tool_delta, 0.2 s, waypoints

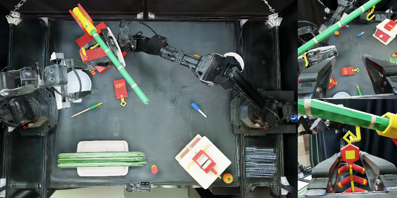R -188 727 189, -80 -49 -34, -42 6 90, 38. L -151 663 101, 86 50 12, 14 1 -99, 56. Camera 1005, 2 100 6, 100 -2 0

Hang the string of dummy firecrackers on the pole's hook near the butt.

R501501497500500500462 L500500500500500500501
